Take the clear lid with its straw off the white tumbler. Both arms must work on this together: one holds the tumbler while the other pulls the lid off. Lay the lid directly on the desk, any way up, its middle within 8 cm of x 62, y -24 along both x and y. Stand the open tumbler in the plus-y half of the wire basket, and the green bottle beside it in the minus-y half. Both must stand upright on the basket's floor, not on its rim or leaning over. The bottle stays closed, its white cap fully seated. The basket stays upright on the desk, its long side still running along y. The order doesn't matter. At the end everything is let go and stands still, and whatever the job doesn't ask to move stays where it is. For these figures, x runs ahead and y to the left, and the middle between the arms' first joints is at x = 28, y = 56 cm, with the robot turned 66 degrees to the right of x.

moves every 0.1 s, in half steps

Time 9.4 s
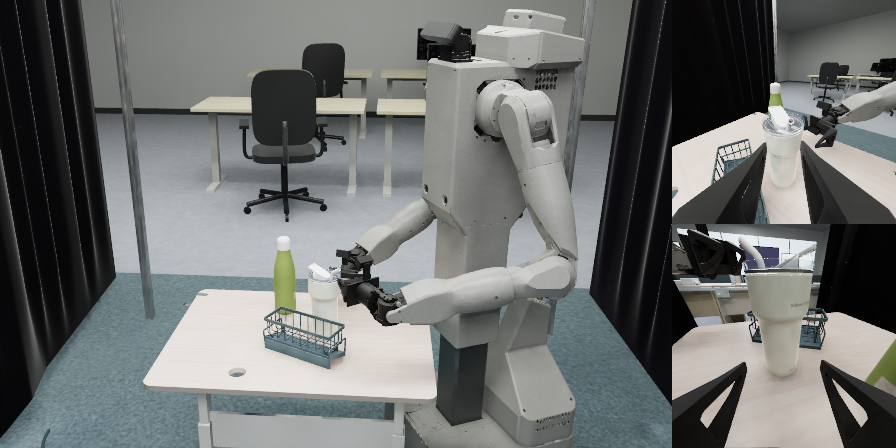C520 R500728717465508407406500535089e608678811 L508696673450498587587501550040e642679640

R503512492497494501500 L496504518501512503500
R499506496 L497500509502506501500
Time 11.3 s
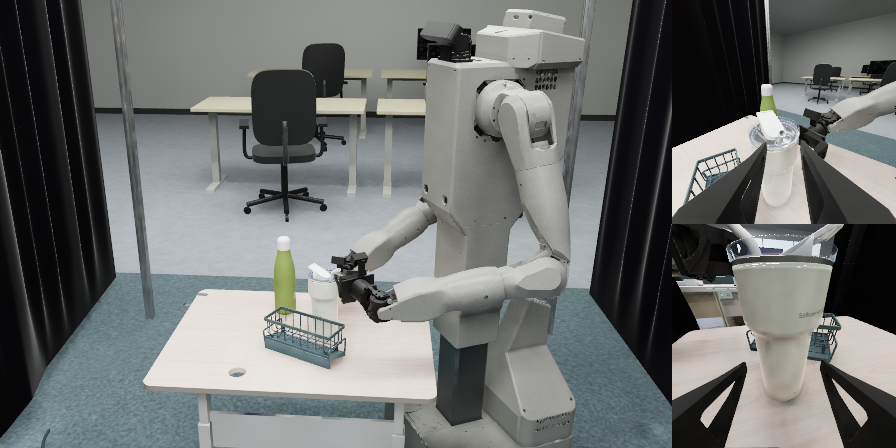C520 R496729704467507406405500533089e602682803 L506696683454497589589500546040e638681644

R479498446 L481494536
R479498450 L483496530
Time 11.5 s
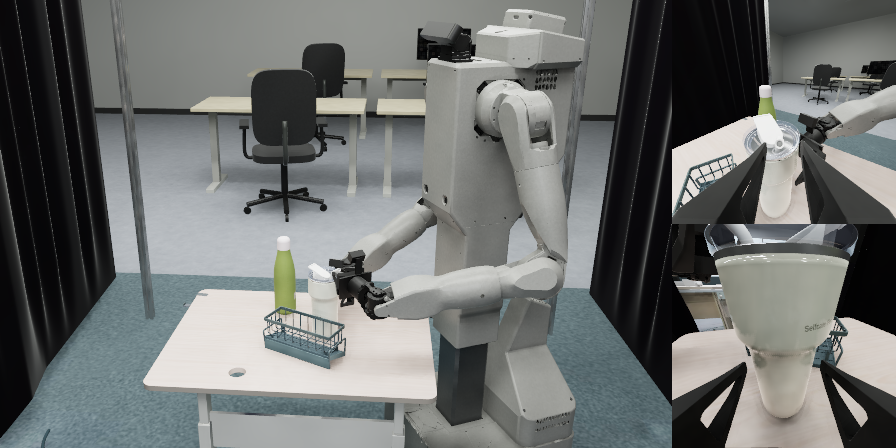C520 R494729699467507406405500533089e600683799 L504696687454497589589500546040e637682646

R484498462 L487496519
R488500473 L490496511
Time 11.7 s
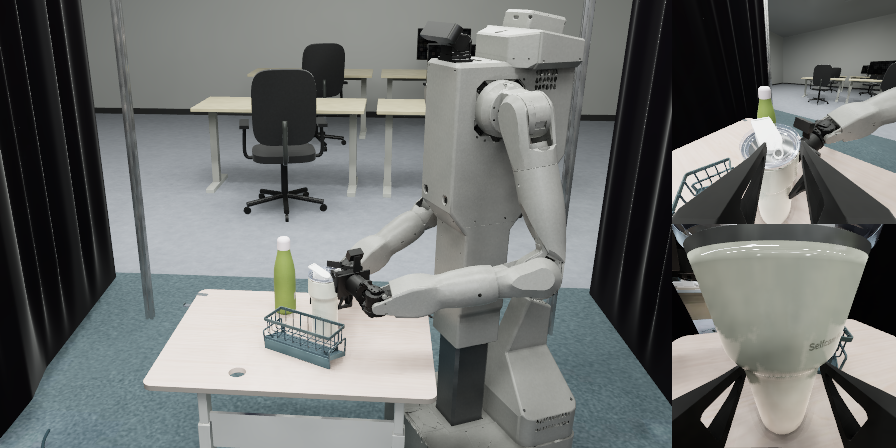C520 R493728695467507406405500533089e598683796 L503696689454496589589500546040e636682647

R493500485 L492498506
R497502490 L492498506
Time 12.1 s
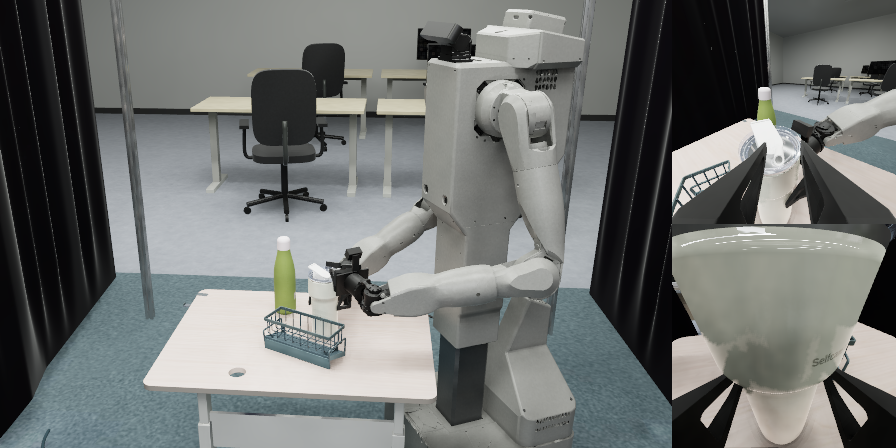C520 R492728694467507406406500533089e597684795 L502695690454496589589500546040e635682648

R501502498501500498460 L498500499500500500460
R500502500503500499460 L499500497499500502460
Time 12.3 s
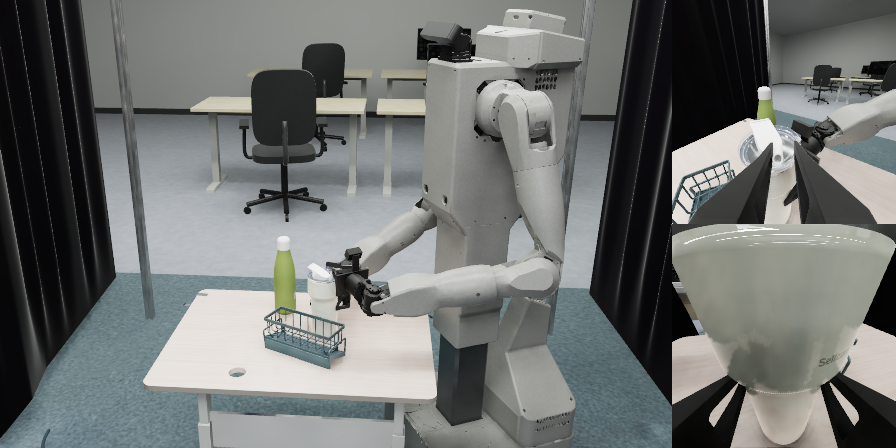C520 R492729693468507406405500532080e597684795 L502696690453496588588500547018e635682648

R498500499502500501460 L496500499499500502476
R497502501500502500460 L503500503500502500490
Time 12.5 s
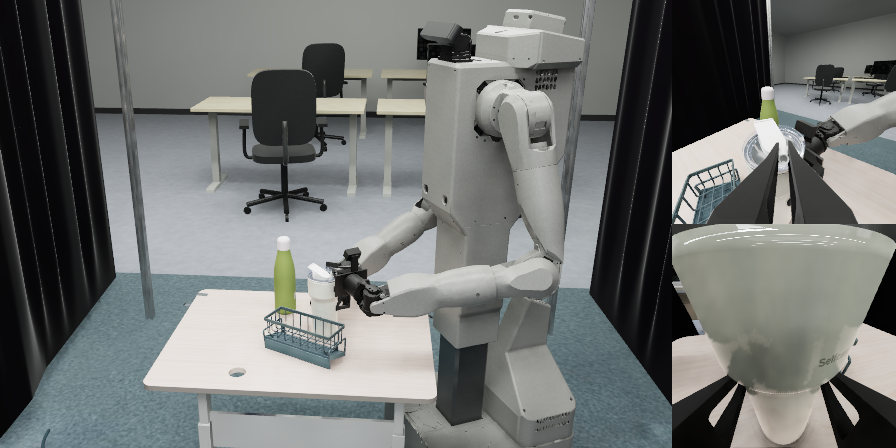C520 R492729693468507406405500533080e597684795 L501696689452496588588501548011e635682648

R498500499500500500460 L505500504500502500490
L505500504500502500490
L503490503
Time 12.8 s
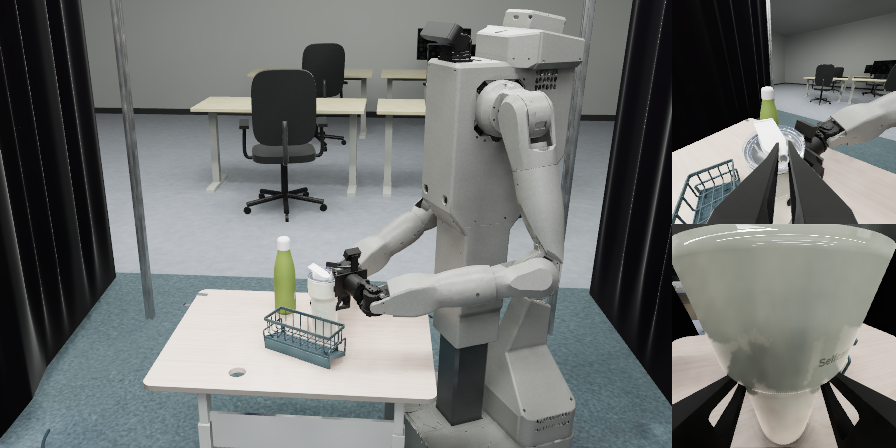C520 R492729693467507406405500533080e597684795 L501696689452497588588501548011e635682648

L501480503
L502454501
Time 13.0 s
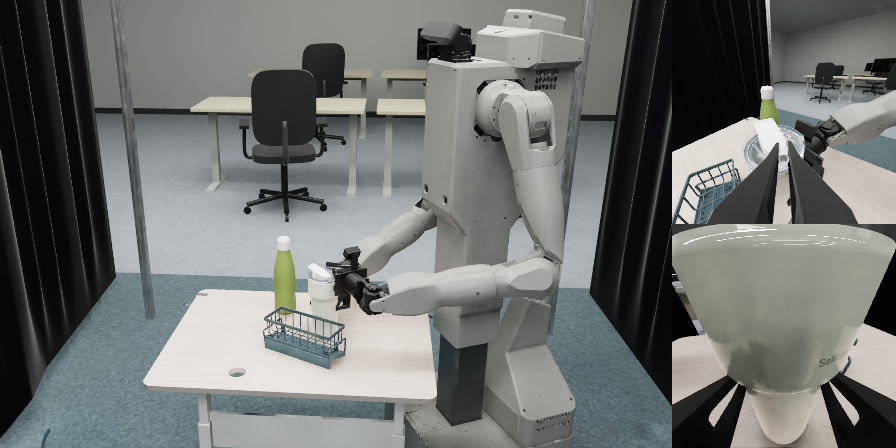C520 R492728693468507406405500532080e597684795 L501695689452499588588500548011e635682647

L502428501
R499504502 L503406503505502504490
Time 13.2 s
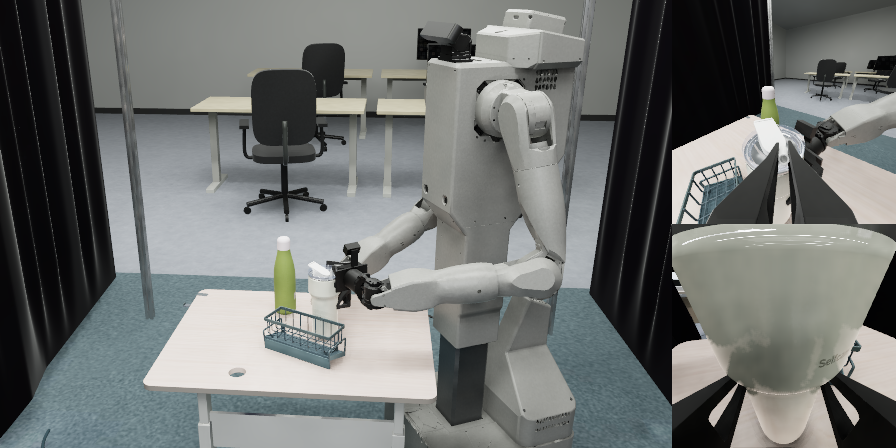C520 R493726691468504405405501532080e597684794 L501692688451502587587499549011e636682646

R500512506 L504394506507504505490
R499524515509502499490 L503382510509504510490
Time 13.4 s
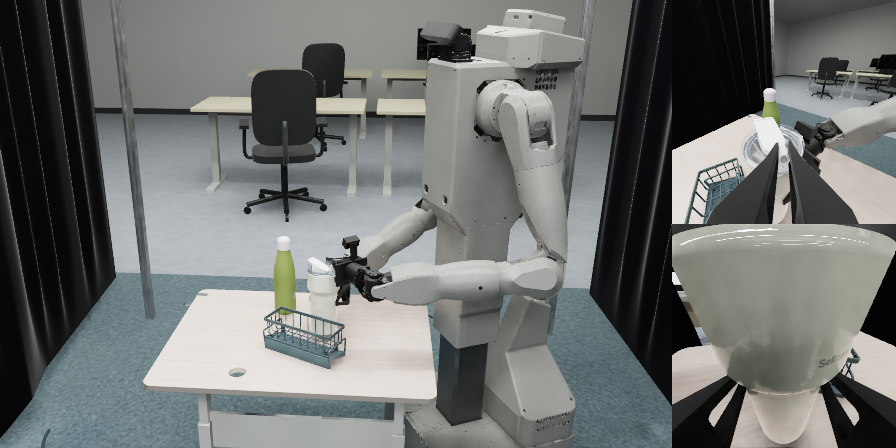C520 R492725691468505405405500532080e597684794 L502684689452501588588499548011e636682645

R502538518511502498490 L507400511511506510490
R502508511 L495434502
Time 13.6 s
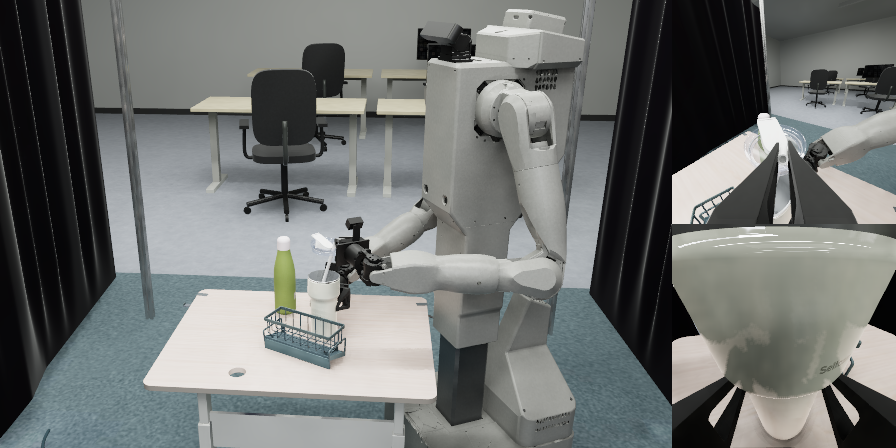C520 R492728692468509406405500532080e597684794 L503673691456495590590501544011e635681645

R500500500500500500490 L500500500500500500490
R500500500 L500500500500500500490
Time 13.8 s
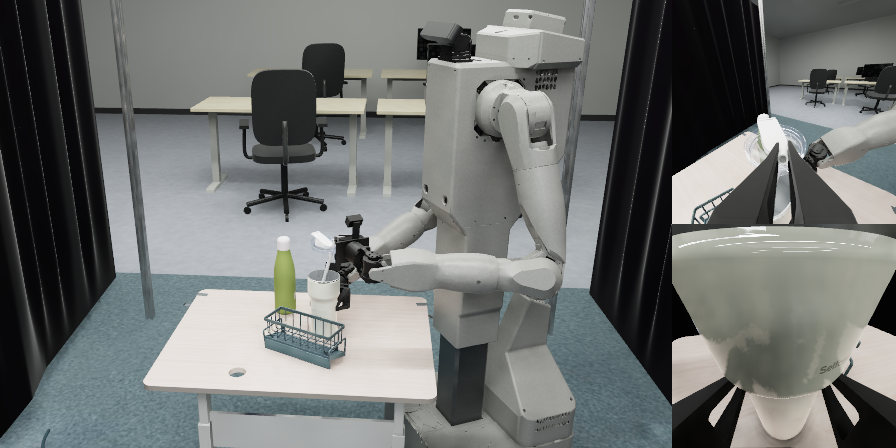C520 R492728692468508406405500532080e597684794 L503672692457496590590502543011e635681645

L493502491
L490496492
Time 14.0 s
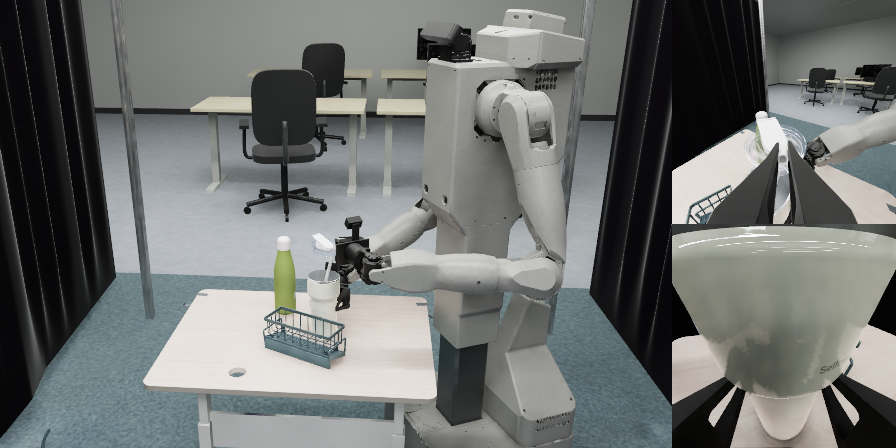C520 R492728692468508406405500532080e597684794 L503673692457497590590500543011e635681644

L494496494
L492498493
L494498494
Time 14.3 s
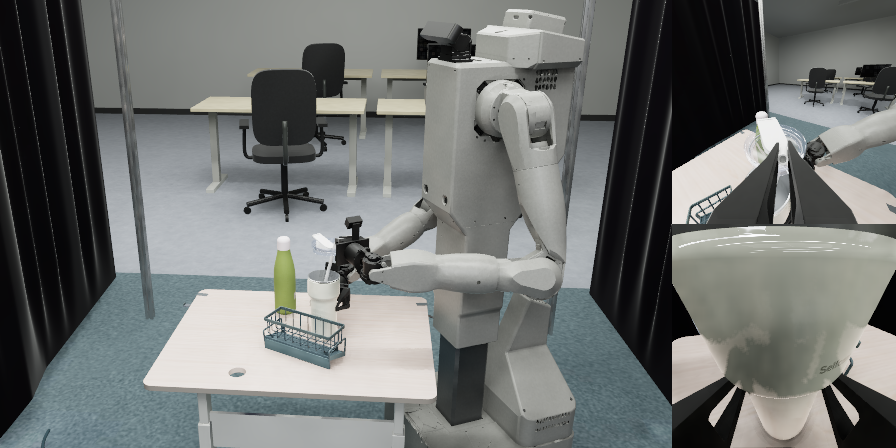C520 R492728692468508406405500532080e597684794 L503673692457497590590500543011e635681644

L493470491
L494442494
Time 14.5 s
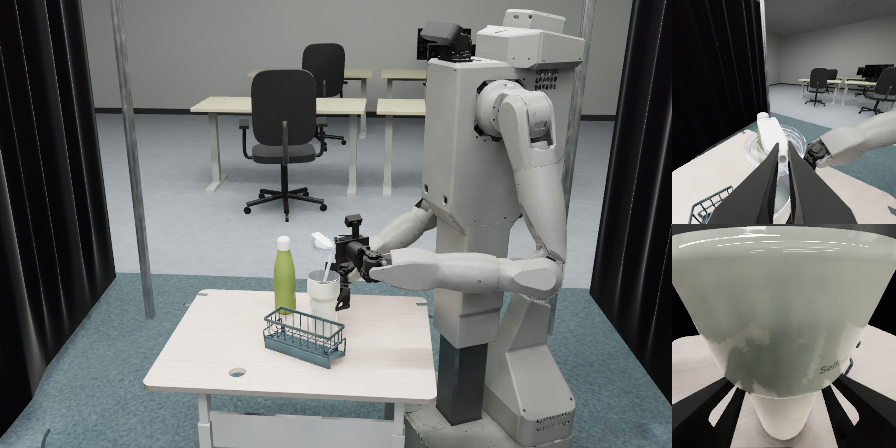C520 R492728692468508406405500532080e597684794 L503670692456497590590500544011e635681644

L492424493499498502490
L486422491497498503490
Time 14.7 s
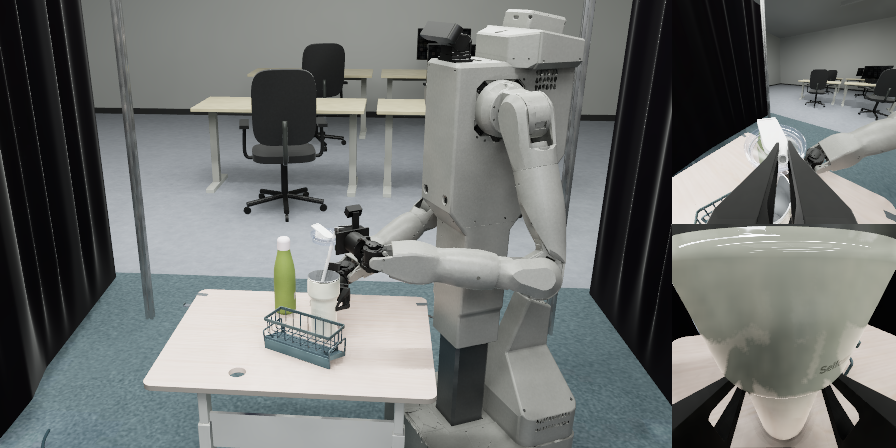C520 R492728692468508406405500532080e597684794 L503663691456497590590500544011e634681643

L486434491495498502490
L472446488486500504490
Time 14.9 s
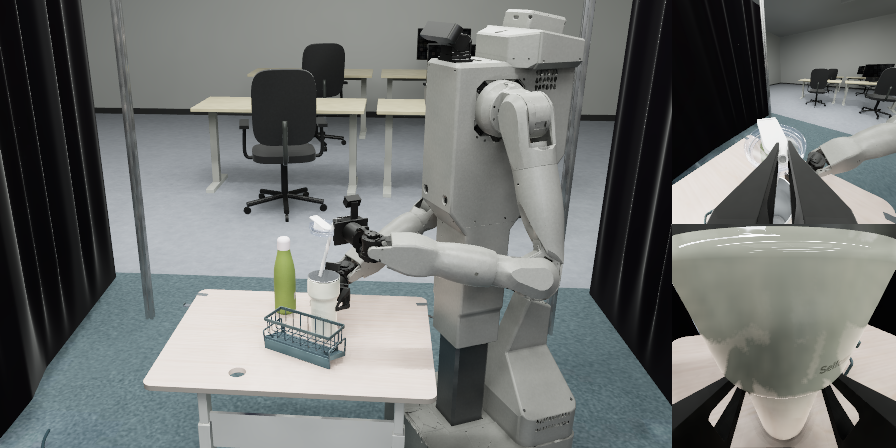C520 R492728692468508406405500532080e597684794 L501657691456499590590502544011e631680641

L459454483477500505490
L442468477467500510490
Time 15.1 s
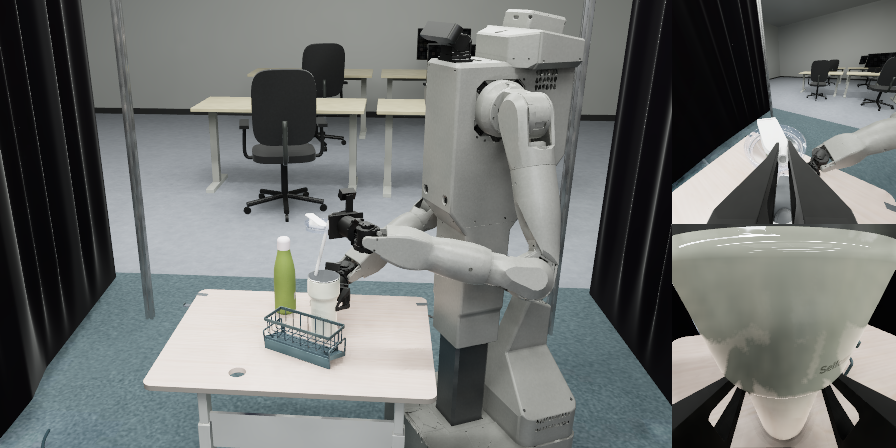C520 R492728692468508406405500532080e597684794 L497654690457507590590507543011e625679637

L436478477464500513490
L433498474460500511490
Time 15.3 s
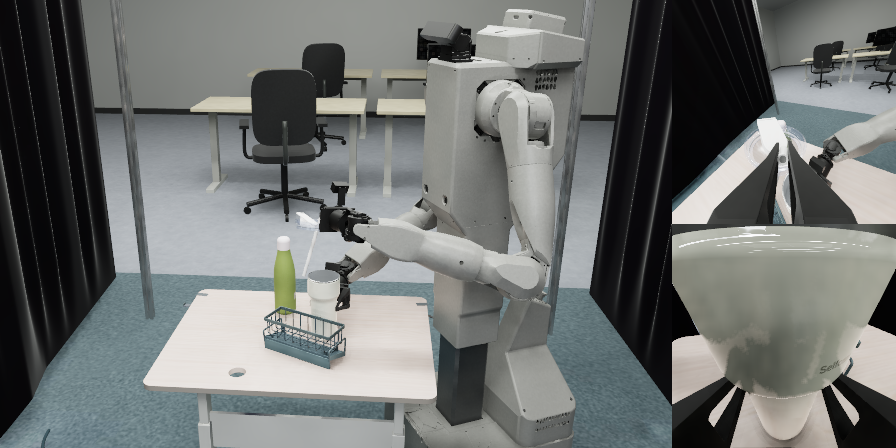C520 R492728692468508406405500532080e597684794 L491653688456517588590517541011e618677631

L434510477461502509490
L437522475461502509490
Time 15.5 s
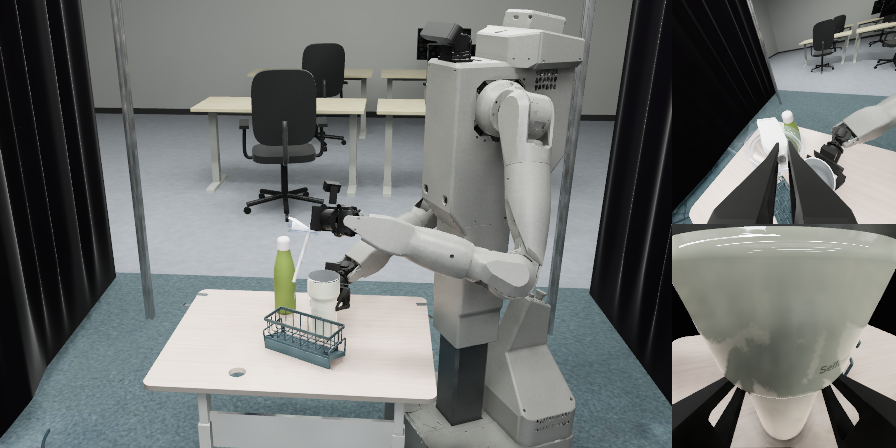C520 R492728692468508406405500532080e597684794 L485655686457528586590524537011e611674627

L437528475461500509490
L440534477460500511490
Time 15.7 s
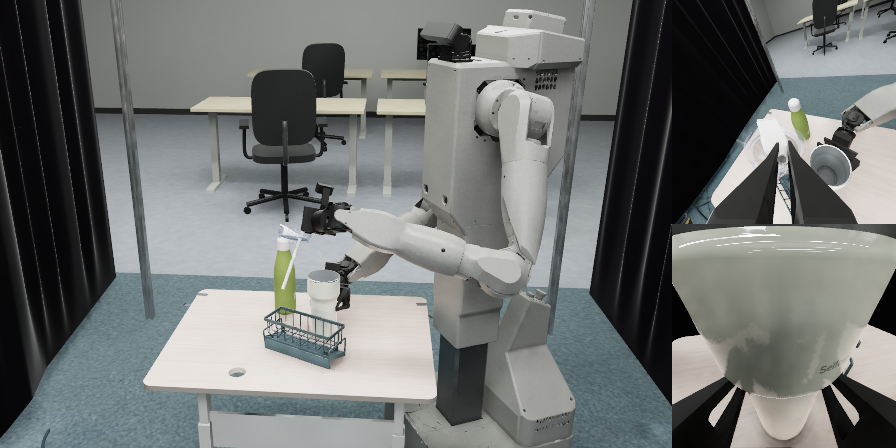C520 R492728692468508406405500532080e597684794 L479659684456539581589532532011e605671624

L440538477460500511490
L438536476462500510490
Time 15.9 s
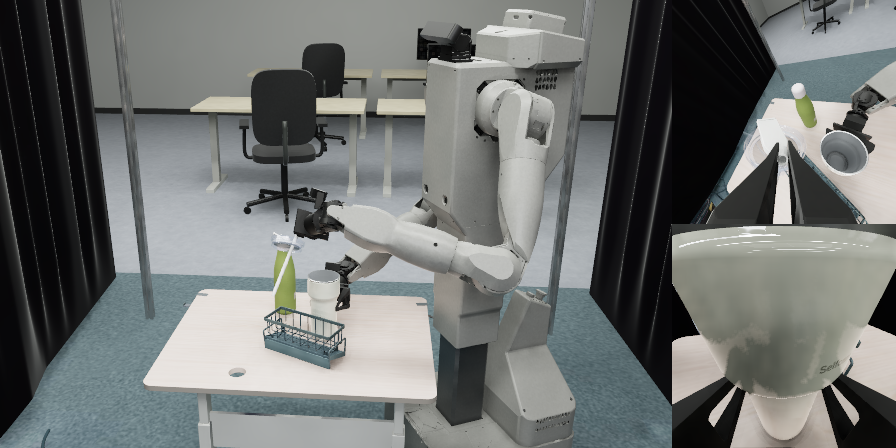C520 R492728692468508406405500532080e597684794 L474665683456549575588539526011e601668621

L438536476462500510490
L438534476462500512490
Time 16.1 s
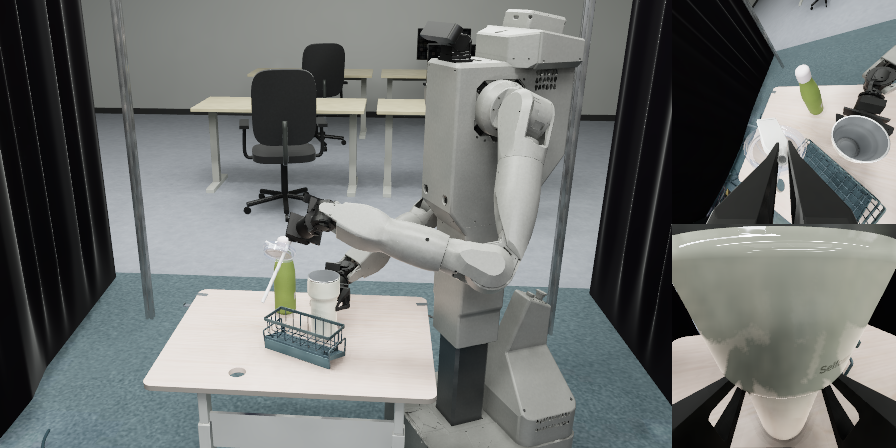C520 R492728692468508406405500532080e597684794 L469670681455558568587545520011e596666620

L438534476462502512490
L438536476462502510490
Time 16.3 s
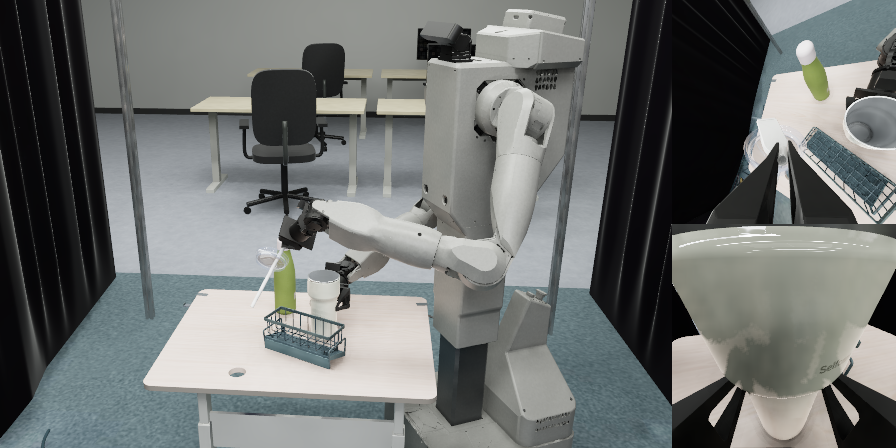C520 R492728692468508406405500532080e597684794 L464675679454566559586550512011e591663619

L436538477464500511490
L456520487478500509490
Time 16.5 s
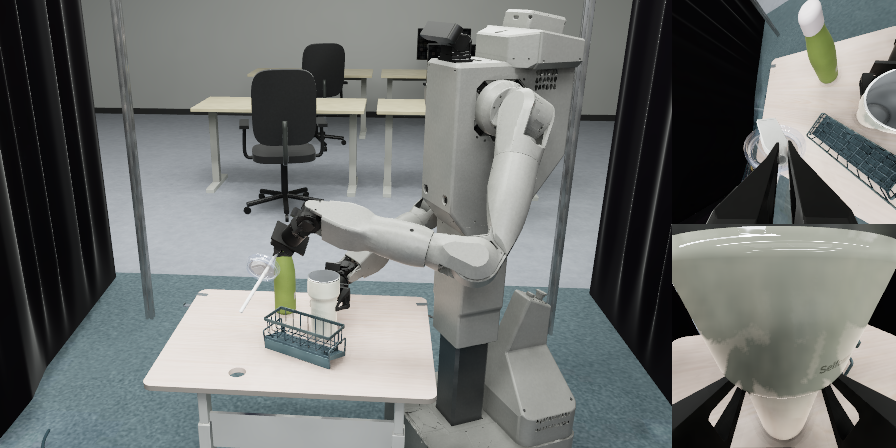C520 R492728692468508406405500532080e597684794 L458679676452571551585553505011e587661619

L460524492480500508490
L453536488474500508490
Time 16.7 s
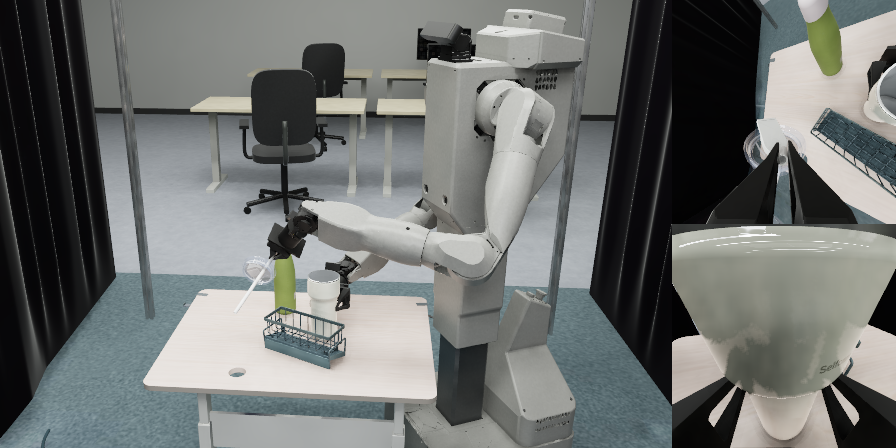C520 R492728692468508406405500532080e597684794 L455683675451574545584555501011e585660619

L454536486475500506490
L454530492478502509490
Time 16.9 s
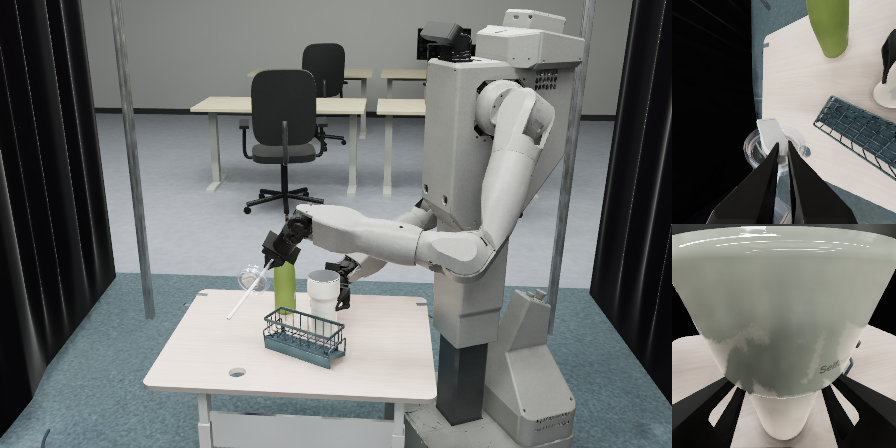C520 R492728692468508406405500532080e597684794 L452688675450578539583556495011e581659620

L447536488473502510490
L452532485476500508490
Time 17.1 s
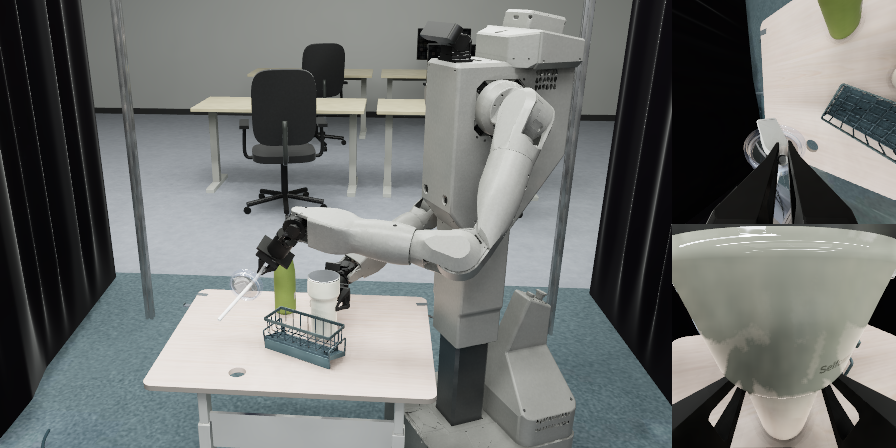C520 R492728692468508406405500532080e597684794 L447693673448580531581557489011e578658622

L455532488476500508490
L451540489471502509490
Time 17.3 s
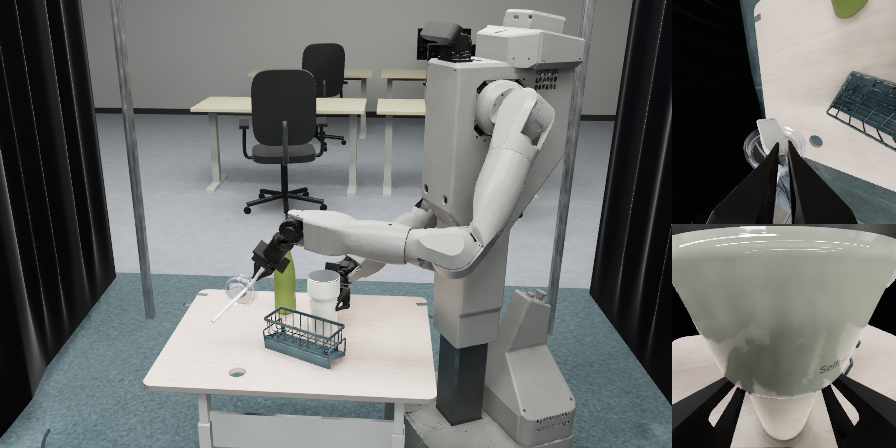C520 R492728692468508406405500532080e597684794 L443697671446581524580558483011e575657623

L453534488476502507490
L454532492478502507490
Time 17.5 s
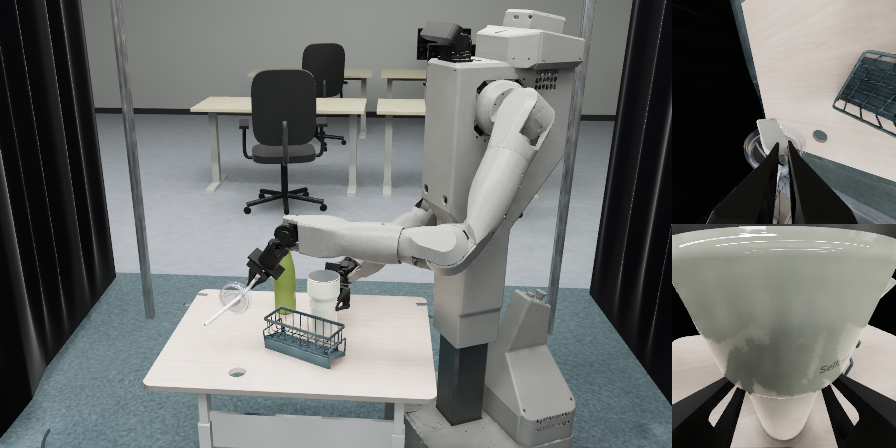C520 R492728692468508406405500532080e597684794 L440702670446582517579557477011e572656625

L449538488473500510490
L452530487476500508490
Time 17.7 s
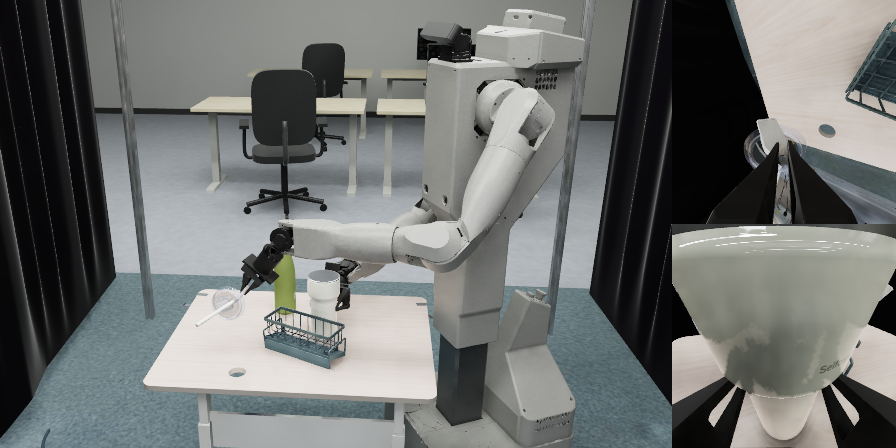C520 R492728692468508406405500532080e597684794 L435707669444582509577556471011e568655628

L455534495476502507490
L450540491474502508490
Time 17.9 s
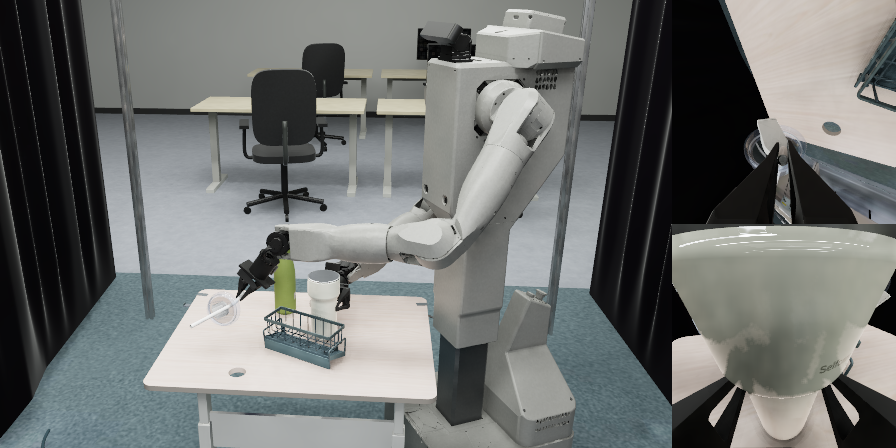C520 R492728692468508406405500532080e597684794 L431711668442582502576555466011e565655631

L455534490478500507490
L460538494481500506490
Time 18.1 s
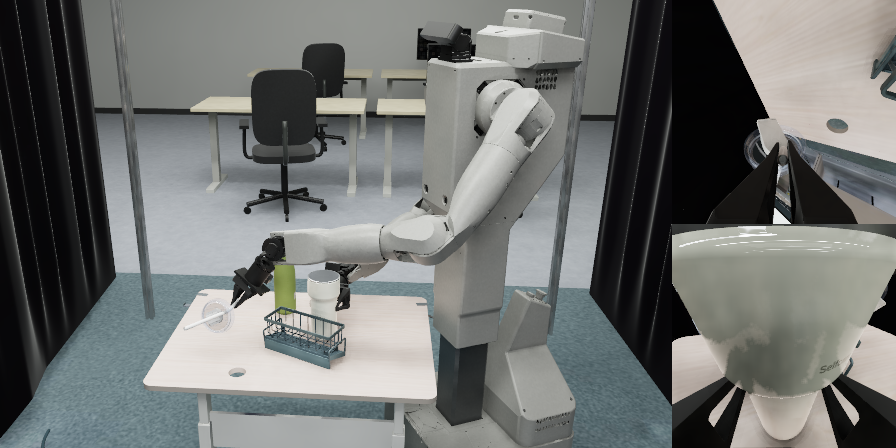C520 R492728692468508406405500532080e597684794 L428716666441581496575553461011e562654635

L456546493480502508490
L458546492481500506490
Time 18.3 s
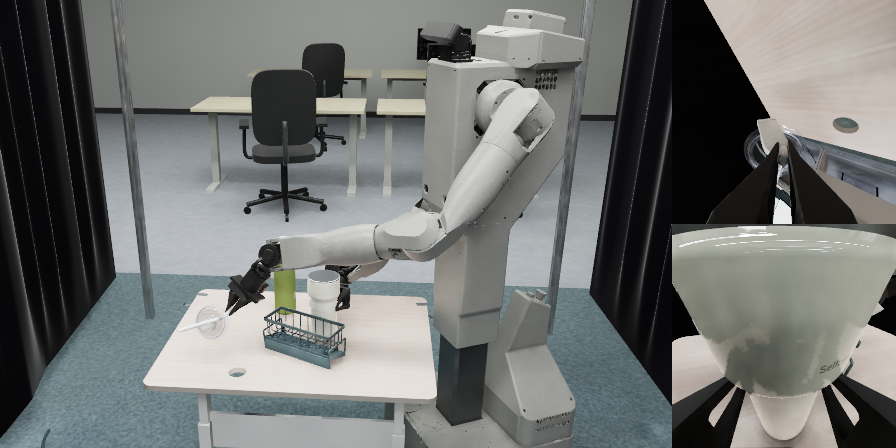C520 R492728692468508406405500532080e597684794 L424722665439579491574552457011e558653640

L465550498485500505490
L462554499487500506490
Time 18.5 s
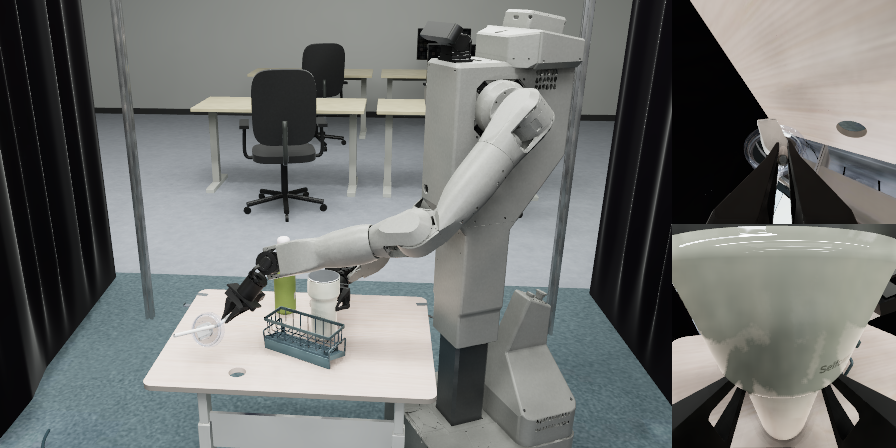C520 R492728692468508406405500532080e597684794 L421727664438577487573551454011e555653646

L470544500490500503490
L482538504493500502490
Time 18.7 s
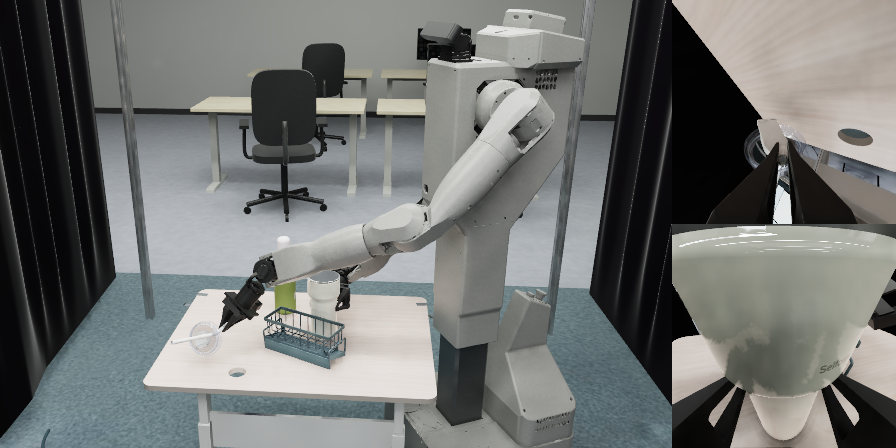C520 R492728692468508406405500532080e597684794 L419733664438577484573549453011e552652652

L480534508496502505490
L489528500
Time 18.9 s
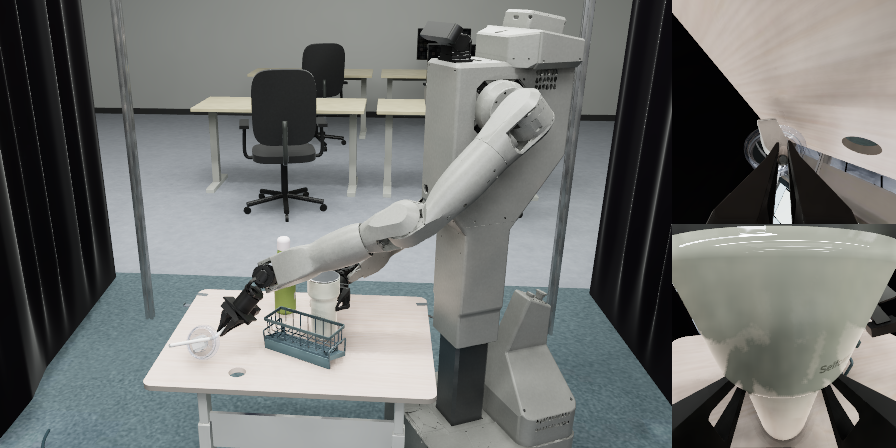C520 R492728692468508406405500532080e597684794 L418737663437576483573549453011e550651657

L495518502
L493502508499502502540
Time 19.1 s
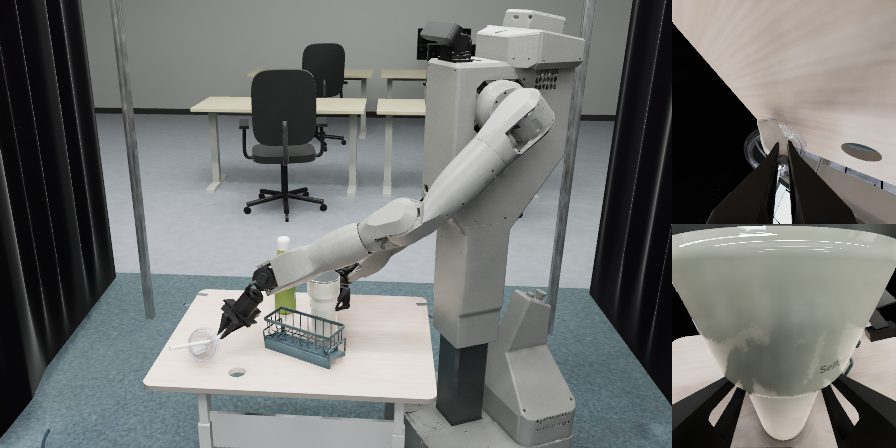C520 R492728692468508406405500532080e597684794 L418739664437576483573549452014e549651660

L494498500500500500540
L493492502499500502540
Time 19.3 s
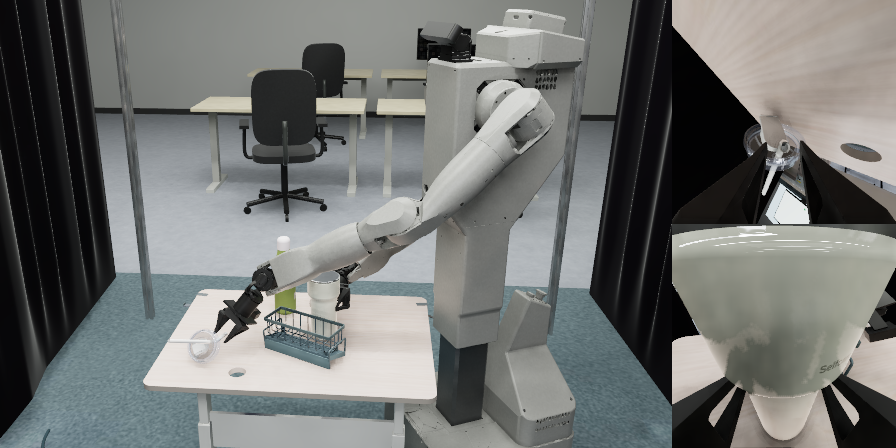C520 R492728692468508406405500532080e597684794 L418739664437576483573549452045e549650660

L495494502499500502520
L497496501499502502507
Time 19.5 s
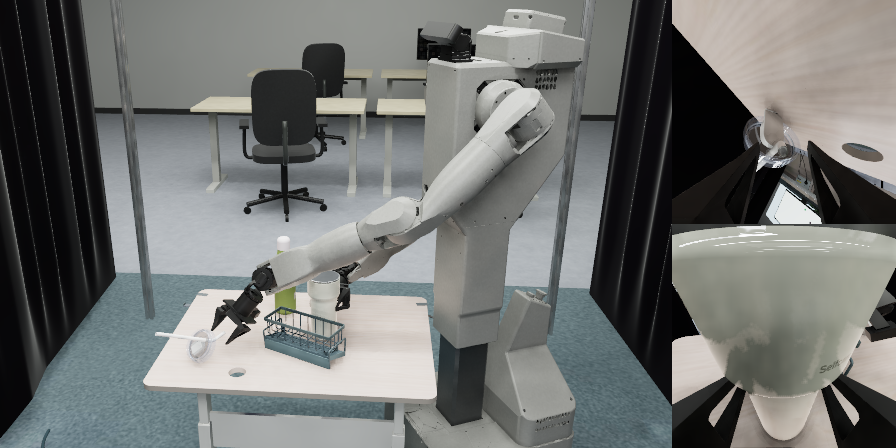C520 R492728692468508406405500532080e597684794 L417738664437576483573549452057e549650660

hold
hold
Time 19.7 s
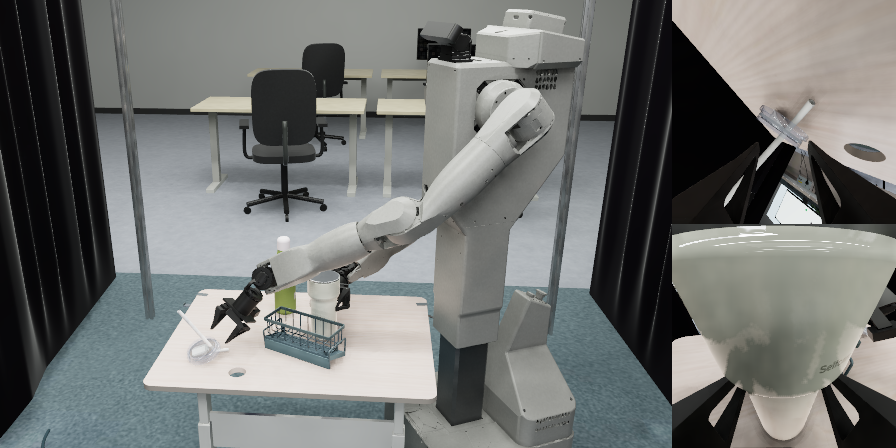C520 R492728692468508406405500532080e597684794 L417738665437576483572550452058e549650660

hold
L510486501503498499500
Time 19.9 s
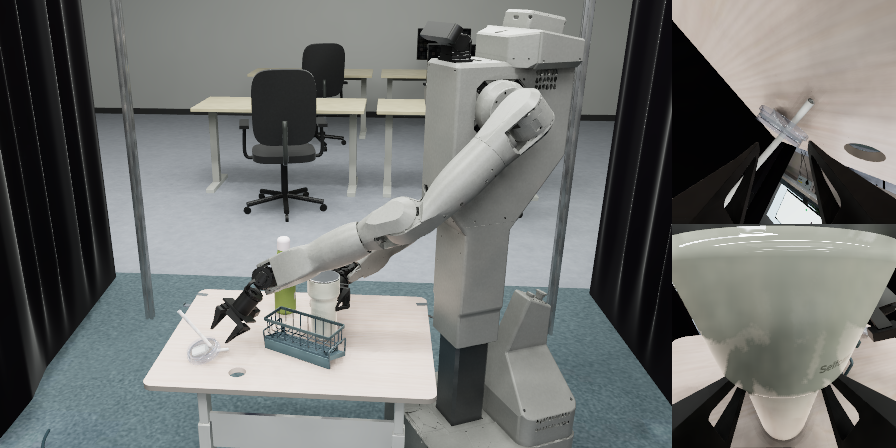C520 R492728692468508406405500532080e597684794 L417737665437576483572549452058e550650659

L520472505506498500500
L531456502514498503500
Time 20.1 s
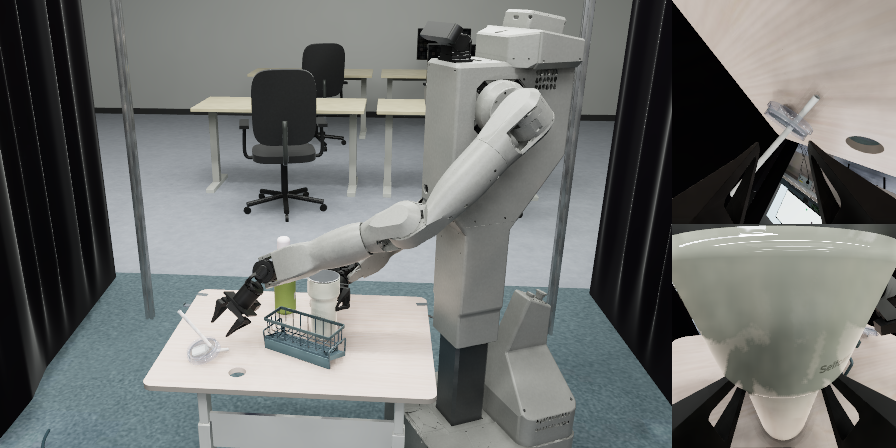C520 R492728692468508406405500532080e597684794 L418732667436576485572552453058e552652653

L546454495521494501500
L541472487515494499500
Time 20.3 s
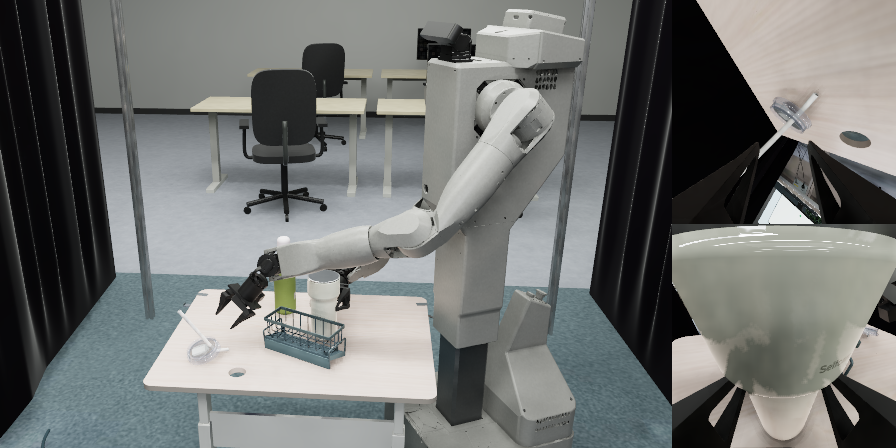C520 R492728692468508406405500532080e597684794 L422727667436576490572555458058e557654645

L541474485516494502500
L548464489525492500500
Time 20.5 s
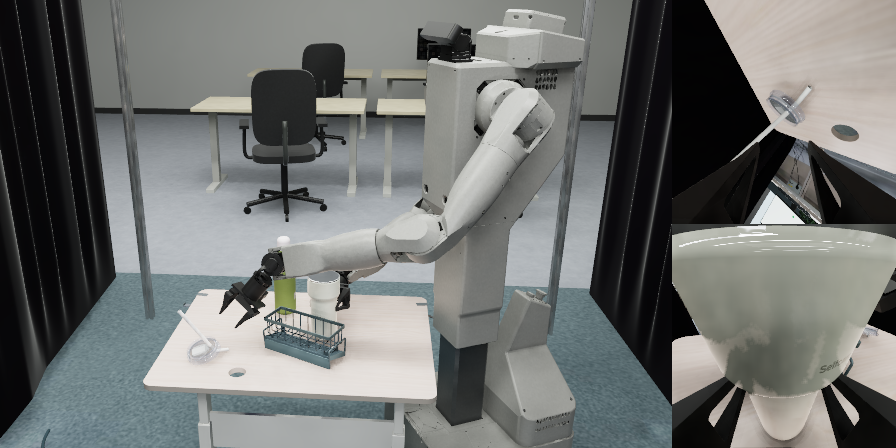C520 R492728692468508406405500532080e597684794 L425723665436576493573558464058e562656640

L549462500527496501500
L557474482523494502500
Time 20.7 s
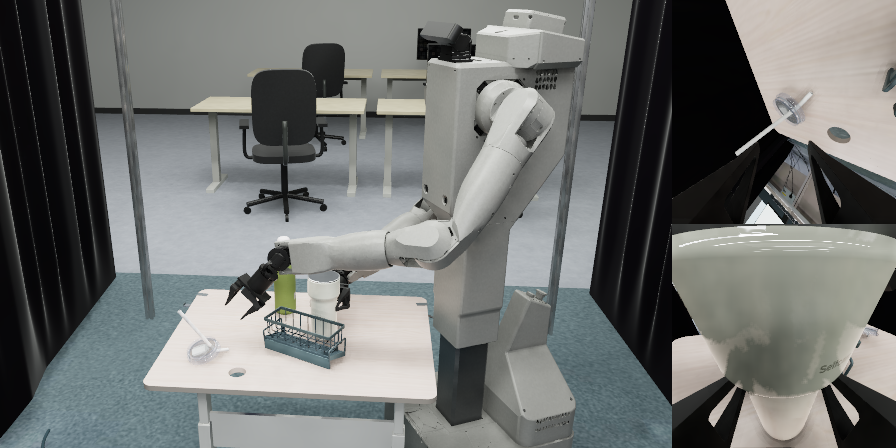C520 R492728692468508406405500532080e597684794 L429718666435576500573562471058e568658634

L568480475525492500500
L569488480524494498500
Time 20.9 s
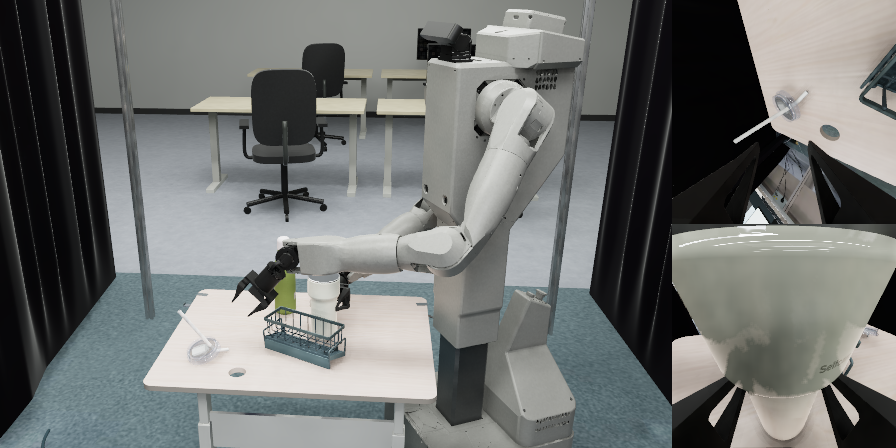C520 R492728692468508406405500532080e597684794 L436715663434575505573565478058e574660629

L571498478523494500500
L573500479525492500500
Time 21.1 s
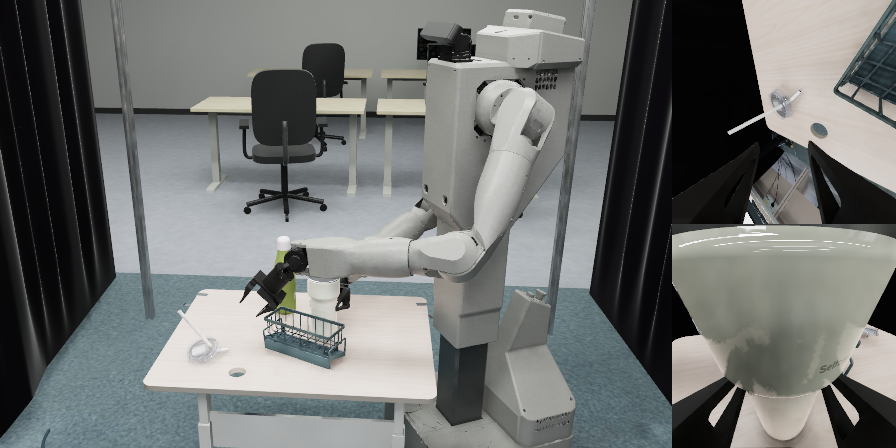C520 R492728692468508406405500532080e597684794 L442714661434575510573567486058e581662625

L575502486525494500500
L579508481523494500500
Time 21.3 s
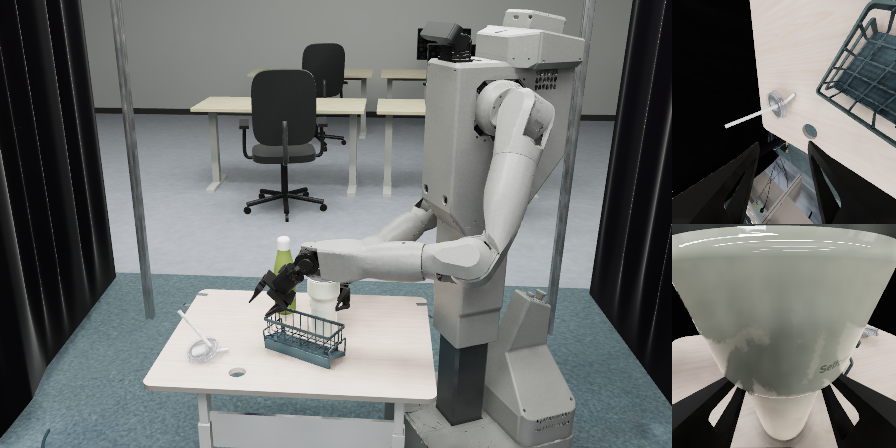C520 R492728692468508406405500532080e597684794 L448713660433573515573568494058e589664622

L579506479525494500500
L578506479526494499500
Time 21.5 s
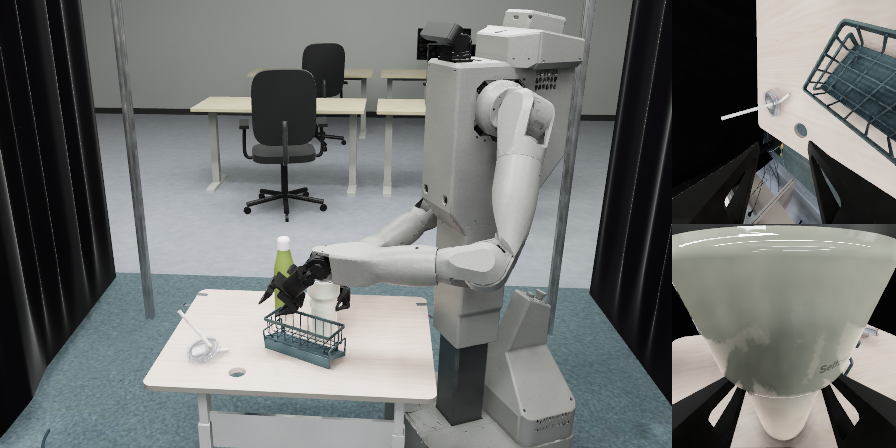C520 R492728692468508406405500532080e597684794 L455713657433571520573568502058e597666619

L579508481524494498500
L580506484525494500500
